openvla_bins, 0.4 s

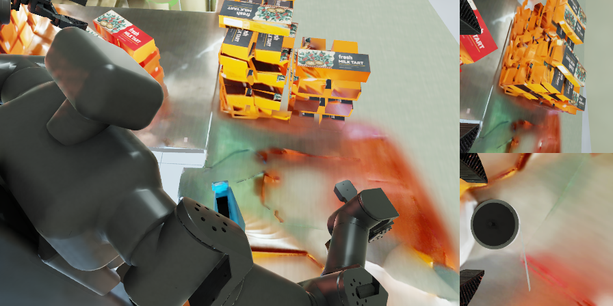R 358 282 1061, 0 53 85, 93 -31 20, 105. L -401 -395 990, 80 14 59, 22 84 -50, 105. Camera 1115, 0 -53 -85

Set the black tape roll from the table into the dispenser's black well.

128 130 130 128 128 128 255 128 128 128 128 128 128 255
